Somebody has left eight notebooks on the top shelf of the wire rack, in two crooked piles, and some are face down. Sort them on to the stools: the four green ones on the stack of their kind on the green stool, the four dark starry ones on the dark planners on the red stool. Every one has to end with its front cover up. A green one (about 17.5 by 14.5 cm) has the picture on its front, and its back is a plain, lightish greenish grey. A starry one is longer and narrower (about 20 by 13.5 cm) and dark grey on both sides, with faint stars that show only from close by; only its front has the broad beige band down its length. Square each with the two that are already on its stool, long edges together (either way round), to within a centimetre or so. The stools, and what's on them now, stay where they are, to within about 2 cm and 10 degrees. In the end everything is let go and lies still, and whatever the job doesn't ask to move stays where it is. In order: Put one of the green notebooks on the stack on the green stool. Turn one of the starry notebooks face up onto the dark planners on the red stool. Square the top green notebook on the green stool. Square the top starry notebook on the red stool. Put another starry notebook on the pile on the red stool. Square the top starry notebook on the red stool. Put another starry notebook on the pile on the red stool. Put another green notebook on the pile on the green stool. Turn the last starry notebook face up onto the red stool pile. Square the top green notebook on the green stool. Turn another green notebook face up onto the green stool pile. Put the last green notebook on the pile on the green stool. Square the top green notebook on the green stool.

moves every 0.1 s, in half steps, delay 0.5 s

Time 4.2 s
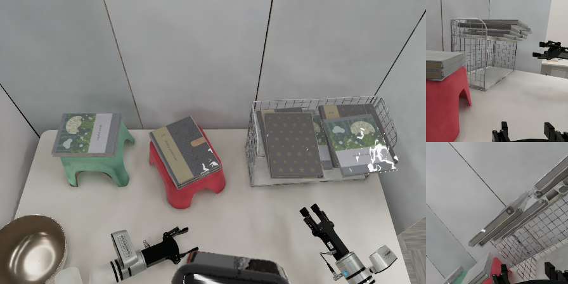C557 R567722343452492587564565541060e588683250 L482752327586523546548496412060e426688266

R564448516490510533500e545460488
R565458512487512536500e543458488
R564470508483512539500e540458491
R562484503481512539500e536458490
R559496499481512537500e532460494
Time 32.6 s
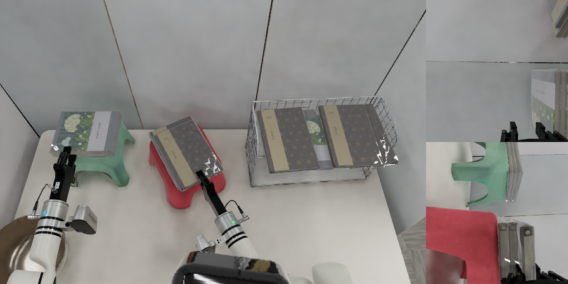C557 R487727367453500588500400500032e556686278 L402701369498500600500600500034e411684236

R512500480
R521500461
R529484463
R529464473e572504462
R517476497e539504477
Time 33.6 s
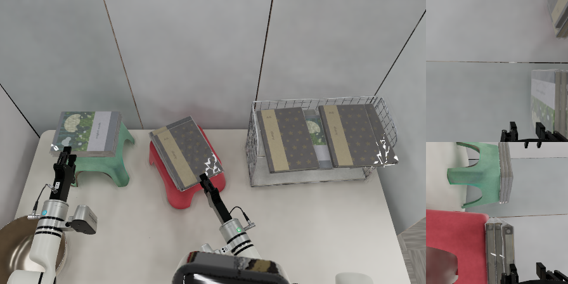C557 R492722360453500588500400500035e566687274 L402701369498500600500600500034e411684236

R486500522
R484500519
R493502505
R502502488
R519468463
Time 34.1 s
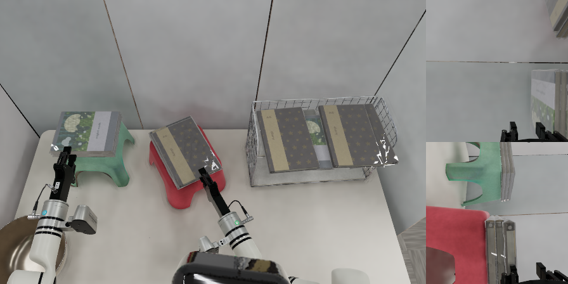C557 R489722366453501588500400500035e564687276 L402701369498500600500600500034e411684236

R532434447
R545426443
R549432444
R531466465
R514500488
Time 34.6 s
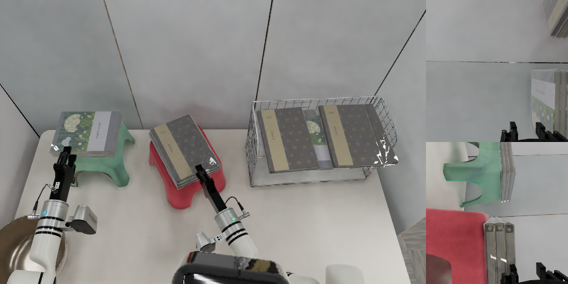C557 R487719364452500588499400500035e565686275 L402701369498500600500600500034e411684236

R503508496
R500506498
R500506498
R500504498
hold
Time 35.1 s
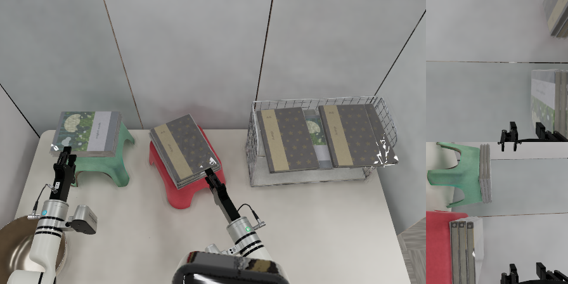C557 R495705354453500588500400500035e580686266 L402701369498500600500600500034e411684236

hold
hold
hold
R528504503500506500500e511496494
R596512508500522502500e527494474
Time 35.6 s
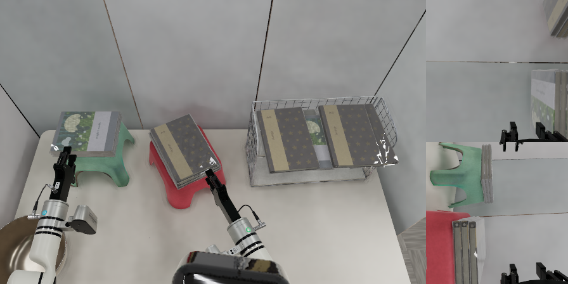C557 R495705354453501588500400501035e581685264 L402701369498500600500600500034e411684236

R670516505502540502500e544488451
R707516489502548498500e550484438
R692508472502544498500e543480441
R629502473504530499500e528486458
R551500487502512500500e509494483
R509500498
hold
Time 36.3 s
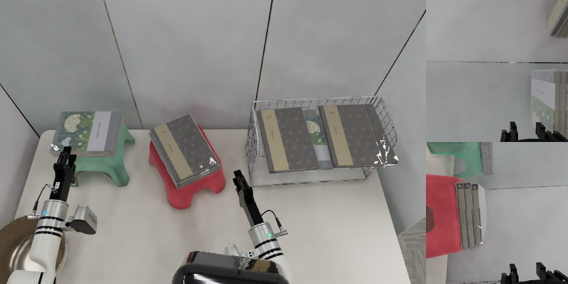C557 R524708354476500597501400500035e586684259 L402701369498500600500600500034e411684236

hold
hold
R495498517
R493500535
R492498545
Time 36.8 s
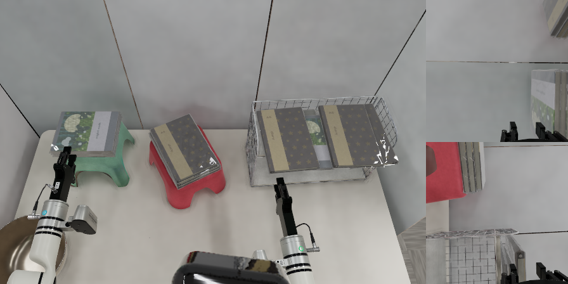C557 R541709351489498599500400498035e591682253 L402701369498500600500600500034e411684236

R490498545
R490498545
R490498545
R493498525500498500466
R495498507500498500466
R498500502500500498479e495504493
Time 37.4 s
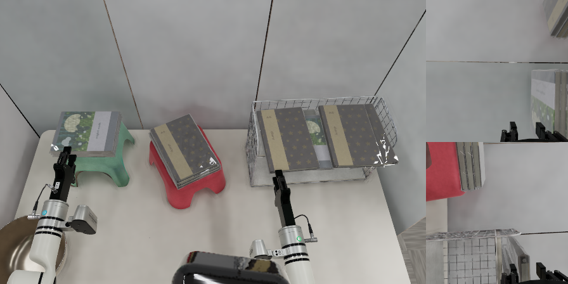C557 R540708359489499599501400499035e590682257 L402701369498500600500600500034e411684236

R498500502500500500487e495504493
R498500500500500500487
R498500500500500500487
R499468494
R500436488
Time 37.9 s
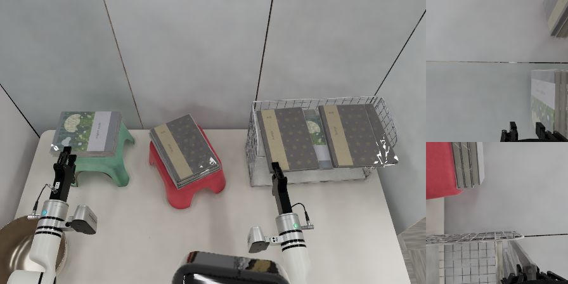C557 R539708365488499599500400499015e589682260 L402701369498500600500600500034e411684236

R505416487500500502490
R506418487
R503450492
R504482499
R504496501
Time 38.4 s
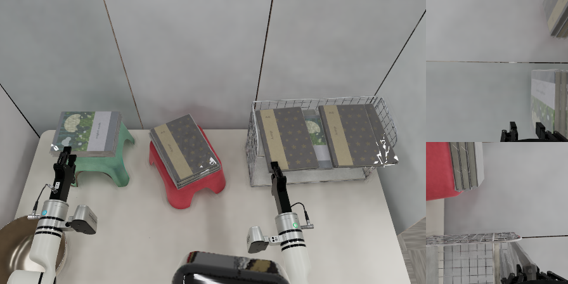C557 R538703363488499599500400500015e590682259 L402701369498500600500600500034e411684236

R502492500
R502492500
R502492500
R502492502
R502496500
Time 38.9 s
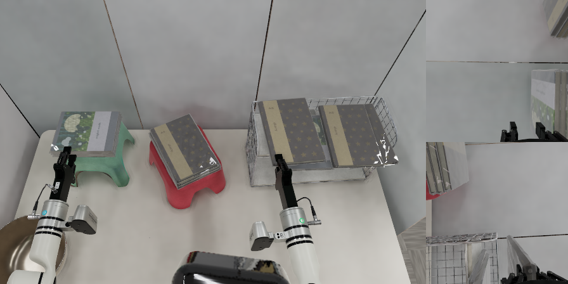C557 R538693361488501599501400501015e594679256 L402701369498500600500600500034e411684236

hold
hold
hold
hold
R475504505500496500490e488508512
R409514518500486502490e460522539
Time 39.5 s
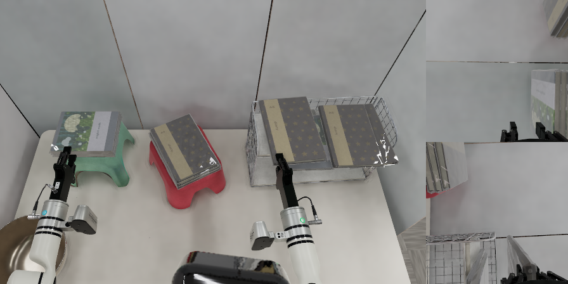C557 R539692361488500599501400500015e593680257 L402701369498500600500600500034e411684236

R322524526498470502490e423532573
R257522514498458502490e396532589
R237512490500456502490e383524584
R265504471500460500490e389512563
R343498471500472500490e424504537
R434498484500488500490e467500514
R486502497
